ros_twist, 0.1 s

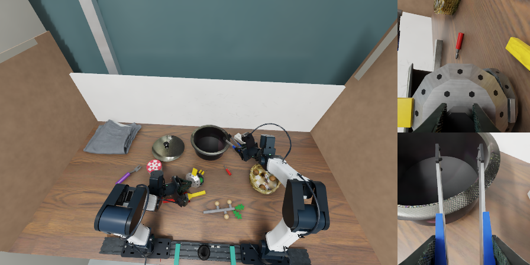R 457 -168 171, 66 52 -54, 60 -80 -3, 39. L 268 92 91, 43 -85 -32, -34 18 -92, 20. Camera -84 45 882, 67 1 -74, 5 -100 2

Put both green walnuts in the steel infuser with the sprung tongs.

right_twist: {linear: {x: 0.076, y: -0.068, z: 0.022}, angular: {x: -0.07, y: 0.03, z: -0.68}}
right_gripper: {position: 0.038}
left_twist: {linear: {x: 0.000, y: 0.000, z: 0.000}, angular: {x: 0.00, y: 0.00, z: 0.00}}
left_gripper: {position: 0.008}
